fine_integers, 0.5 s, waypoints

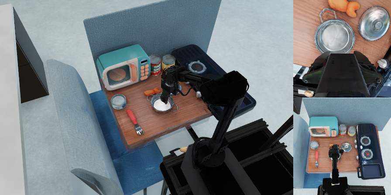R 277 24 78, 8 -8 -99, 45 -89 10, 47. Camera -198 291 752, 58 -20 -78, -34 -94 0
27684,2430,7844,29656,7076,901,4722

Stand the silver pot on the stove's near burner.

26137,8651,5714,27889,10437,942,2990
